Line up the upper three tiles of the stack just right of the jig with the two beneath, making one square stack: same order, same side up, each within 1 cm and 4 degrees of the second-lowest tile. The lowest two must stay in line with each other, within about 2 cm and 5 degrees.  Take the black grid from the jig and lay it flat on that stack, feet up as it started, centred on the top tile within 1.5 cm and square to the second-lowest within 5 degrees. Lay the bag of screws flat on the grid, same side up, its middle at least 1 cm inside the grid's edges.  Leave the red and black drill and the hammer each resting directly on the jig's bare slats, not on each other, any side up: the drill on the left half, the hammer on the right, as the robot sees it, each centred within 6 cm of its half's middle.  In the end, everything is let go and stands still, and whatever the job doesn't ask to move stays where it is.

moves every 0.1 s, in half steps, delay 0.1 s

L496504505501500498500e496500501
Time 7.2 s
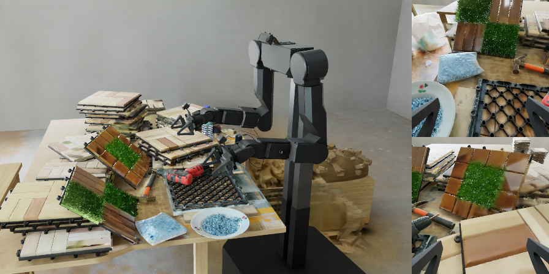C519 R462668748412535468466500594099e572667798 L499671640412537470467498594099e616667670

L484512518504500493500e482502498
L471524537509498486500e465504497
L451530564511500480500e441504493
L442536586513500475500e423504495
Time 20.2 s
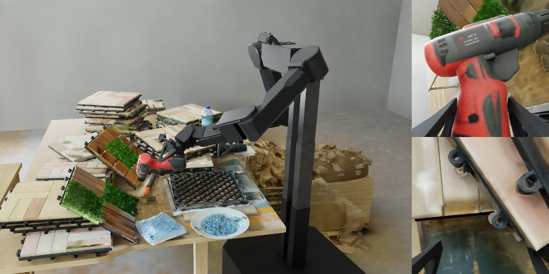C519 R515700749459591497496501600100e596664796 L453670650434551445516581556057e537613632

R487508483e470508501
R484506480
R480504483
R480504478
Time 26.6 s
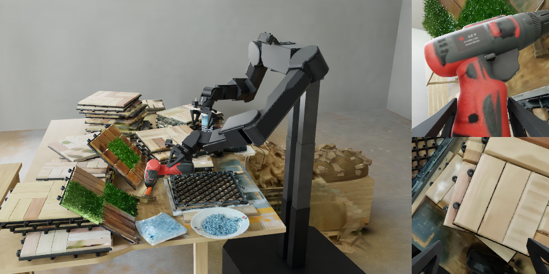C519 R494671769473590465425503566100e556634848 L461675649437552442514581557057e541617630

R438498566506482502500 L525456475511492506490
R438498559502472501500 L552480465521482507490
R440498566509486503500 L553502467518486502490
R436500565506488502500 L560522465520486498490
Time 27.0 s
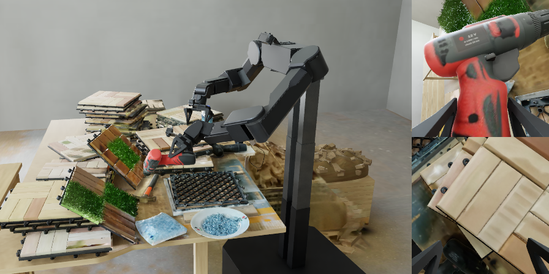C519 R487670779479590462413501549100e549620855 L464664644437552442504577563057e544612624

R447506556500472500500 L568528468525482502490
R443506563506488500500 L556522477519486500490
R437504569508490501500 L560522467519484500490
R449508559503472499500 L563516464525482506490
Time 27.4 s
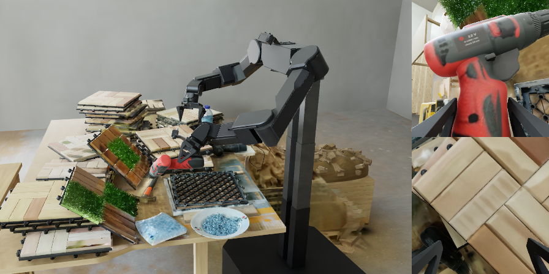C519 R480671787486590459406500533100e543613857 L472665638443557441494569573057e551614618

R445506557504488501500 L556518472518488502490
R439504568508490503500 L562520466517486499490
R448506567506474502500 L566518465526482504490
R442500552504492501500 L554514476518488502490
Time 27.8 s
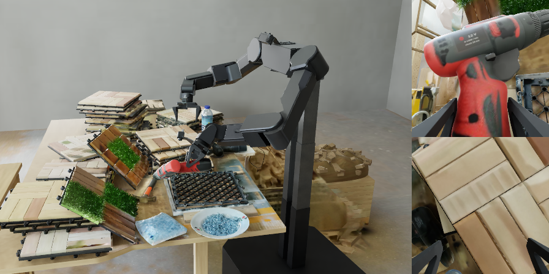C519 R475672795495590457401500511100e537612855 L480666632447563443481557580057e559616614

R447502544500496500500 L560516467516486501490
R463508542499480497500 L562512466523482506490
R455502533 L555512474516488501490
R459490520497504503500e475482494 L560514465516486501490
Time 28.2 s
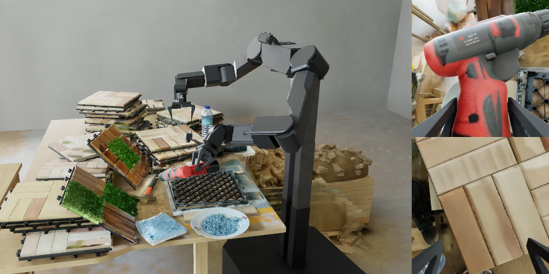C519 R468674803502591459400501498100e530613851 L488667625451568446469545584057e568617610

R475492519497496501500e477474499 L564512467525482506490
R480492529506498500500 L557510475516488503490
R475488525503500503500 L560512465514486503490
R481492525502496501500 L561508468523482508490
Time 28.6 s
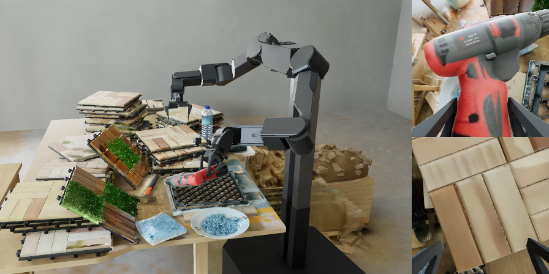C519 R465675805503590457400501494100e526612849 L496669619454572448458533584057e578618606

R476488515e480470502 L554508476516488503490
R471488505497500503500e476460502 L560508467514486503490
R486494529504492499500 L562506466523482508490
R483488526 L555504474516488503490
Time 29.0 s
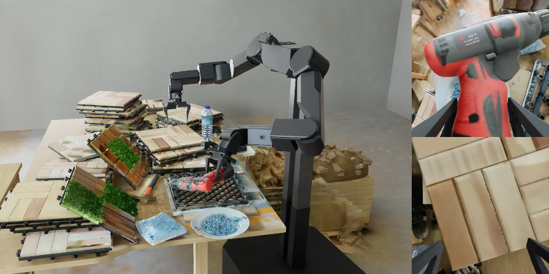C519 R464675806505590456401501490100e523609848 L503670613456577454446518582057e587620605

R480488521503498503500 L561504463512486502490
R479492525501496503500e472448501 L558500467521484507490
R478490527e474444502 L553502475514490503490
R480488540508496501500 L552502471508492501490
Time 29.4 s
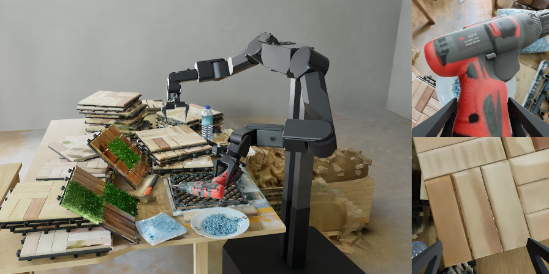C519 R462675807506589456401499485100e520605848 L512671607458581459435506576057e598621603

R478494539503492499500 L541498478513492504490
R478492528 L541500484510494501490
R475492532506496502500 L529500489
R474494533501492503500 L515496499
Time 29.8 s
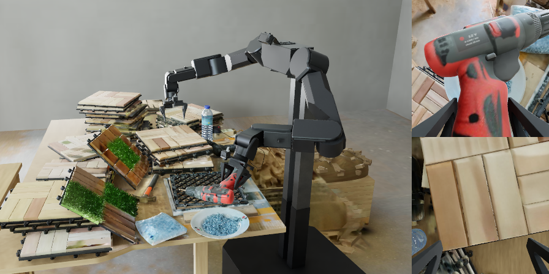C519 R460675811510590457403500478100e515598846 L517671602459583462430499571057e605621603

R473494535503494503500 L513498504
R478494535506496502500 L515498505
R479496531506498502500e479472487 L515498505
R477494524503498503500e477474486 L512500502
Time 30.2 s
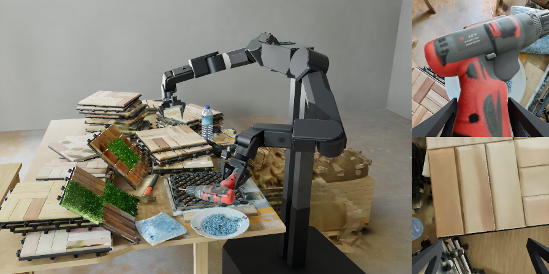C519 R457676815513590459404500471100e511595844 L518671602459583462430499572057e606620603

R480492523502498501500 L508500501
R480494529506498502500
R478494522503498503500
R482490517
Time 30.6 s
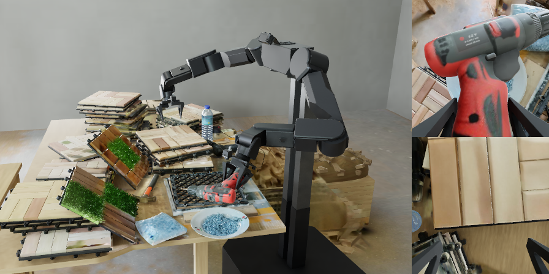C519 R455676818515590459406500467100e508592842 L519671603459583462431499572057e607620603

R485492514
R486490510
R485490512
R486490510
R486490510
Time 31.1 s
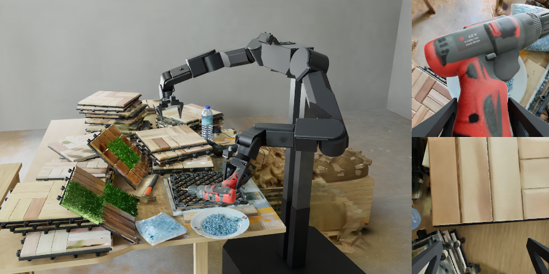C519 R455676818515590459406500466100e508592841 L519671603459583462431499573057e607619603

R489492507
R496496505
R499498504
hold
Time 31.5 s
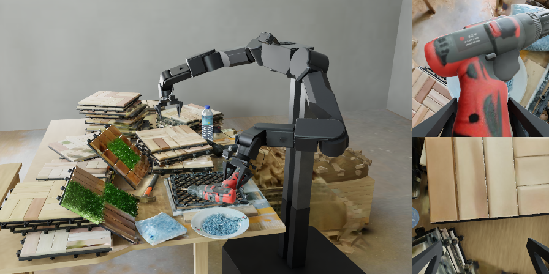C519 R453675819513590459406499467100e507592840 L519671603459583462431499573057e607619603

hold
R491516495
R482536490501500498500
R484558484
R490566486
R504570501
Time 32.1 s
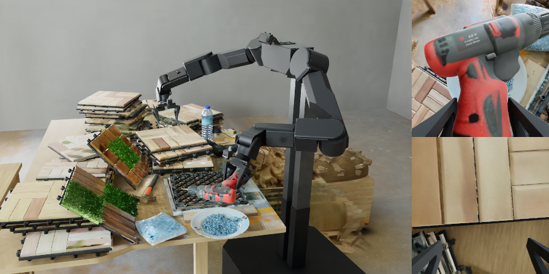C519 R449681816513590459406498466100e503595835 L519671603459583462431499573057e607619603

R516582516504502495500
R522580516504502493500
R520570509503502492500
R516558508
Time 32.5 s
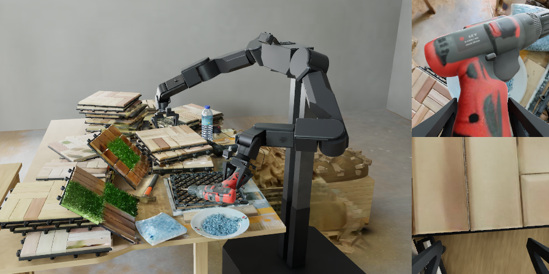C519 R448693816512590459406497466100e499602828 L519671603459583462431499573057e607619603

R517556512504504495500
R520540498504498495500
R523526482504490495500
R519516468501484496500
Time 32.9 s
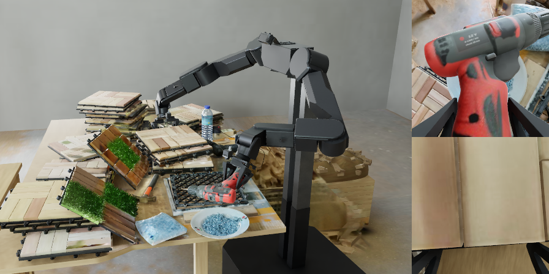C519 R448699816513591460406498465100e497606822 L519671603459583462431499573057e607619603

R519514456499480496500
R516512453499480497500
R513510443497480497500
R515510436495480496500
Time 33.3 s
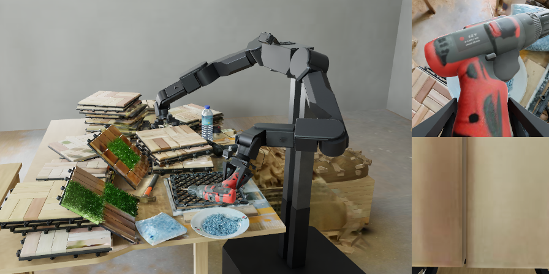C519 R449700813517592464409500458100e497606822 L519671603459583462431499573057e607619603

R514508433494482498500
R516508434492484497500
R518508441492488497500
R518508451495492496500
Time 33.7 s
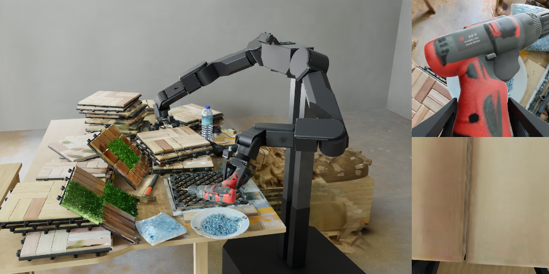C519 R450700808519592466412500452100e497606821 L519671603459583462431499573057e607619603

R522506453492494497500
R522506453492496497500
R527506458491498497500
R529510470493500496500
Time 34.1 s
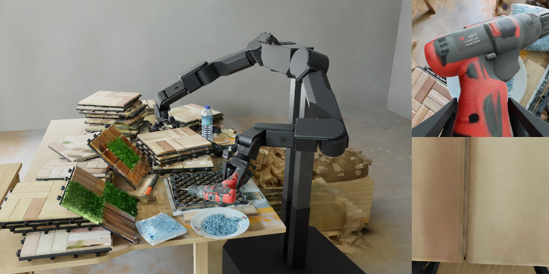C519 R451700804518592467413500451100e497606823 L519671603459583462431499573057e607619603

R534510467491500495500
R535510465491500495500
R538510462492500493500
R539514458492500493500
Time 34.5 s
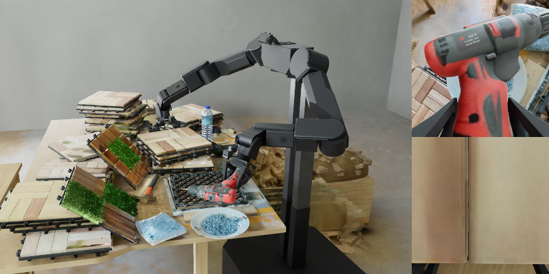C519 R452699804516593467411499454099e499605826 L519671603459583462431499573057e607619603

R540514456490498492500
R543514453490498492500
R542514451490498492500
R545514448488498492500
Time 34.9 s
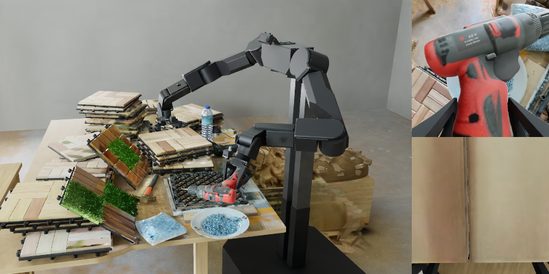C519 R453699804514593467409499458099e501606828 L519671603459583462431499573057e607619603

R543516447490498492500
R544516445488496492500
R544516443488496492500
R547516442488498492500
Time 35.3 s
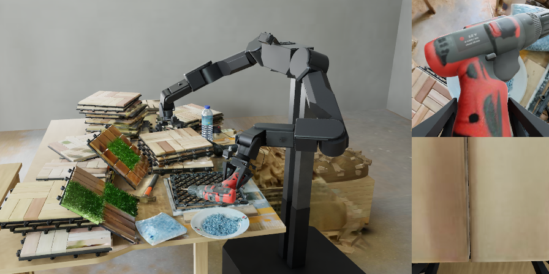C519 R455699803513593466408499461099e503606831 L519671603459583462431499573057e607619603

R548516440488496492500
R546516439488496492500
R546516439488496492500
R546514439487496494500
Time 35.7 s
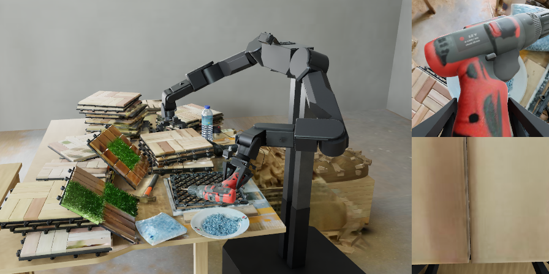C519 R457699802512593466407499464099e506607833 L519671603459583462431499573057e607619603

R548514438487496494500
R549514436486496491500
R548516438488494492500
R544514439487496494500
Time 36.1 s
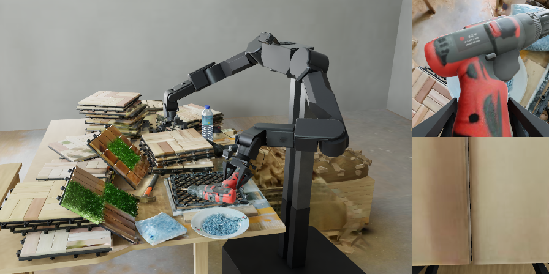C519 R460699800511593466405499467099e508609835 L519671603459583462431499573057e607619603

R546514437488496492500
R549514436488496492500
R547512436487496494500
R549514436485494493500
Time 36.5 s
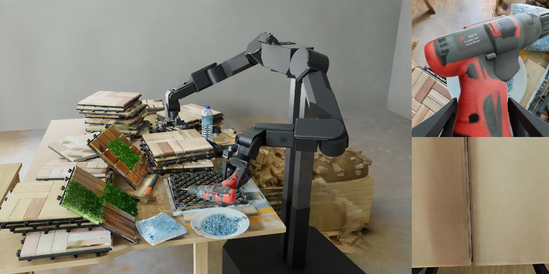C519 R461699799509594466404499471099e510610837 L519671603459583462431499573057e607619603

R546512439485494493500
R545512441488496492500
R547512442488496492500
R546510439487496494500
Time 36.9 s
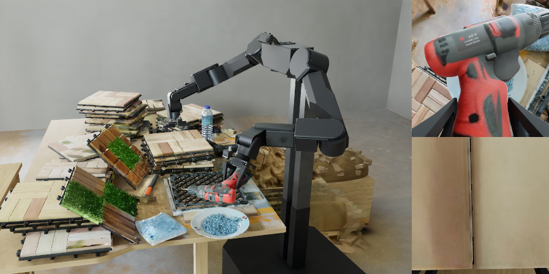C519 R464699797509593465404499473099e513612838 L519671603459583462431499573057e607619603

R545510441489496494500
R548510440487496494500
R545508441487496494500
R545508441487496494500
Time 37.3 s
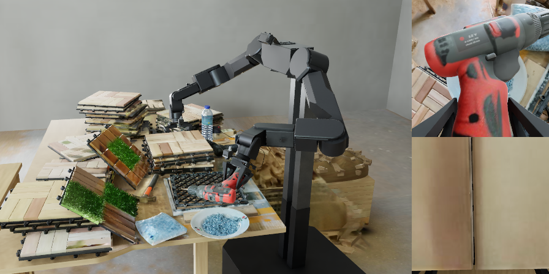C519 R466700795508593464403499476099e515613840 L519671603459583462431499573057e607619603

R544508443487496494500
R544508443487496494500
R544508445489498494500
R546508444489498494500
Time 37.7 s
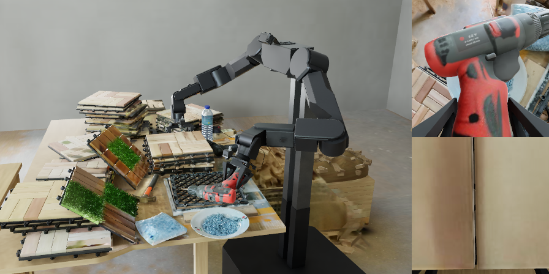C519 R468700793507593464402499479099e517614841 L519671603459583462431499573057e607619603

R546508444487496496500e510512501
R546508444487496496500e510512501
R500500500500500500500
R500500500500500500500
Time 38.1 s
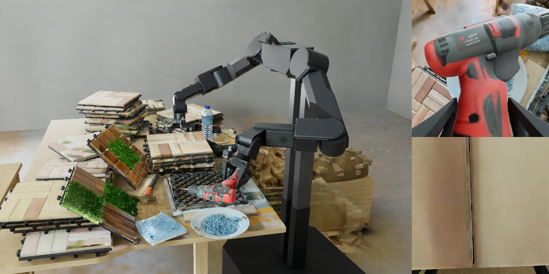C519 R471700791506593463402499481099e518615842 L519671603459583462431499573057e607619603

R491498497
R497496489
R503500492
R503500492
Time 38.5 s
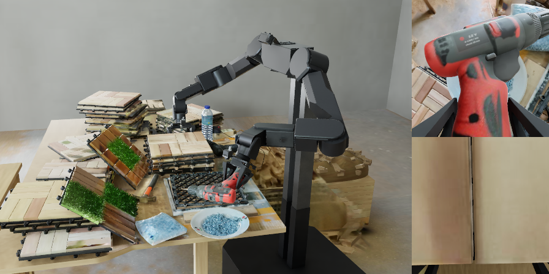C519 R469700792505593464402498482099e518615842 L519671603459583462431499573057e607619603

R513502479494498498500
R522504465491496497500
R527506456489494494500
R536510451487494494500
R536510451487494494500
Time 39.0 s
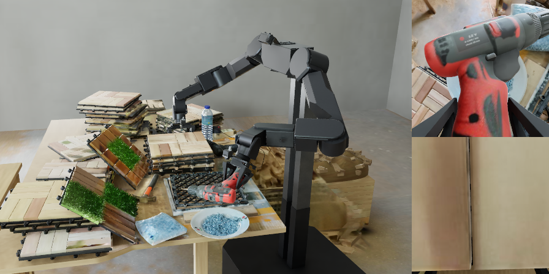C519 R469700791505593463402498482099e518615842 L519671603459583462431499573057e607619603

R541510448487492494500
R543508443487492494500
R548508438487490494500
R548508438487490494500
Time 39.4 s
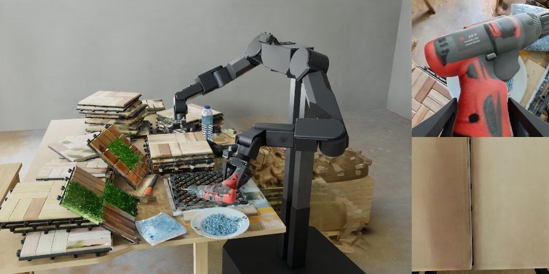C519 R470700790505593462402498483099e519615842 L519671603459583462431499573057e607619603

R550508439489490494500
R551508437488490492500
R551508437488488492500
R551508437487488494500
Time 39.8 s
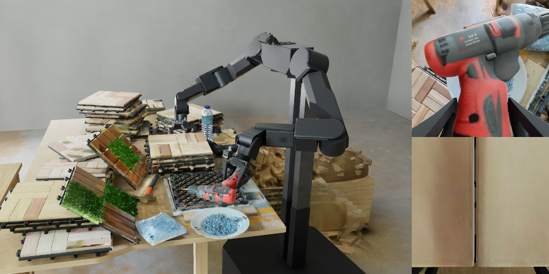C519 R471700789504593463402498483099e520616842 L519671603459583462431499573057e607619603

R551508437487488494500
R556508434488488492500
R558506433488488492500
R556506434486486491500
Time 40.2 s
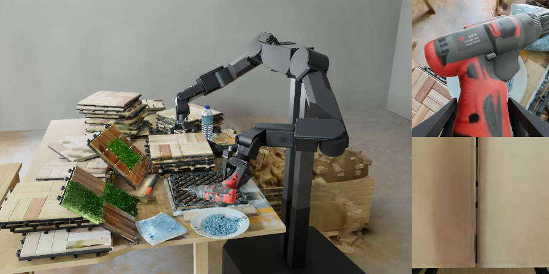C519 R472700788503593463402497483099e520616843 L519671603459583462431499573057e607619603

R553506438486486491500
R547508442488488492500
R546508444488488492500
R546508444488488492500
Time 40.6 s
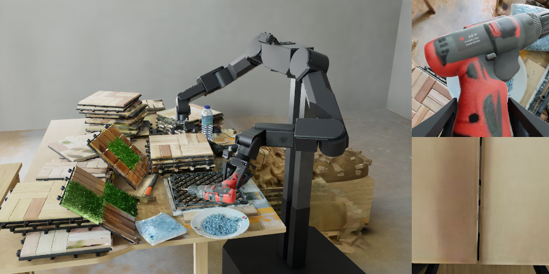C519 R473700787504593462402497482099e520616843 L519671603459583462431499573057e607619603

R544508443488488492500
R546508444488488492500
R546508444488488492500
R546508444488488492500
R546508444488488492500
R544508443490488492500
R546508444490488492500
R544508443488488492500
R544508443488490492500
R500500500500500500500
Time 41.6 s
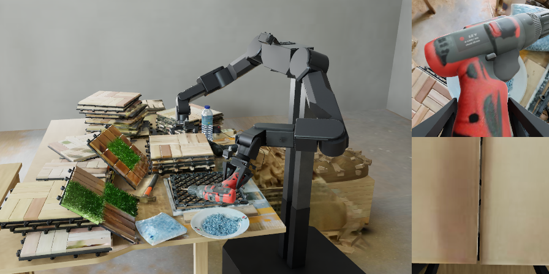C519 R473700787504593463402497482099e520616843 L519671603459583462431499573057e607619603

hold
hold
R505502497
R505498516493496496500
R503494535489494490500
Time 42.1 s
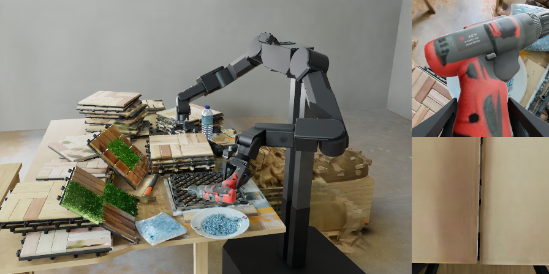C519 R474700787505592461402497481099e520616843 L519671603459583462431499573057e607619603

R501454536496498492500
R489416532
R485392514503506505500
R482392492501508509500
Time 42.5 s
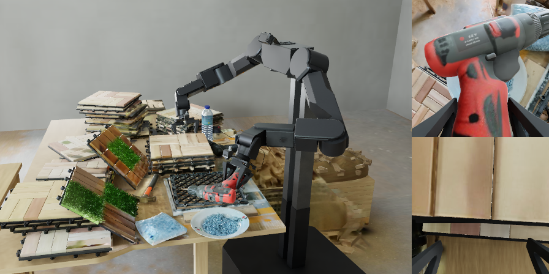C519 R475691792511590459402503482100e521611846 L519671603459583462431499573057e607619603

R486428466504514508460
R489454452505524504460
R495474439508526503460
R500482432508528503460
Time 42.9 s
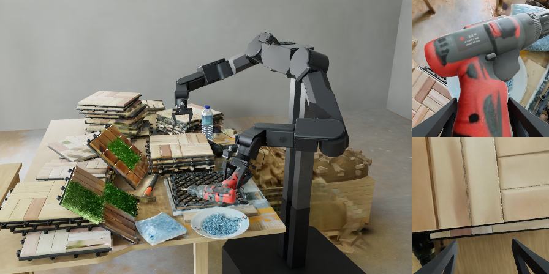C519 R471678786501592462400501500056e522606849 L519671603459583462431499573057e607619603

R503480423506528502460
R508484414504528499469
R510486413504528499488
R510486415504528499500
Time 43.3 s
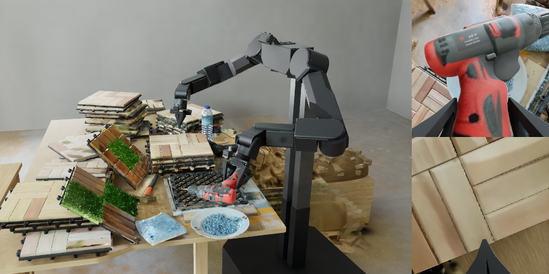C519 R467675774489595471404498527000e520611845 L519671603459583462431499573057e607619603

R507484416502528501500
R503480415502530501500
R498478419505530504500
R493474415503528505500
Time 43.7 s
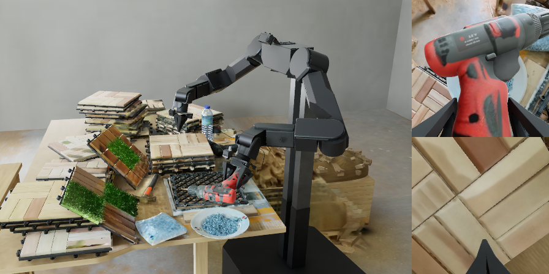C519 R466674761484597481415496552000e516620836 L519671603459583462431499573057e607619603

R494476418503530503500e454522430
R495482420506532502500e448510423
R494486424509528503500
R498496419506528502500
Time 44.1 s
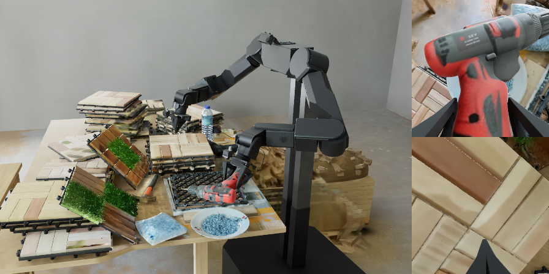C519 R464671747478597492432491573000e508625822 L519671603459583462431499573057e607619603

R496506423506532500500
R491510434509534499500e427452408
R480504441515534501500e421430402
R478504440516534503500
